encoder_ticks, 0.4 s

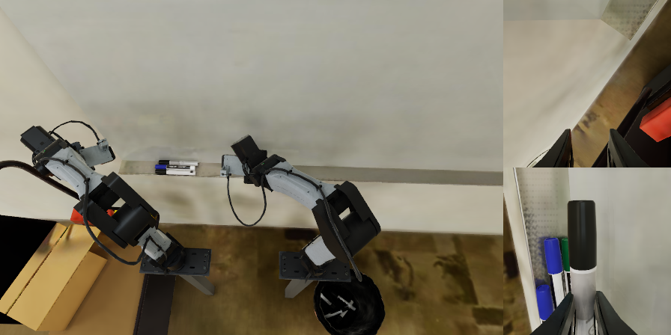R joints 41 83 49 -23 16 -55, 296 -12 94, 57 14 -81, 82 -2 58, 16. L joints 55 87 70 -44 12 112, 246 491 158, 45 26 -86, -75 -42 -52, 28. Camera -177 -42 965, 47 3 -88, 4 -100 -1
2517,2996,2605,1790,2228,1421,16,2670,3035,2842,1544,2190,3317,28

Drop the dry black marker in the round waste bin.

2408,2853,2536,1734,2135,1318,11,2670,3035,2842,1544,2190,3317,27
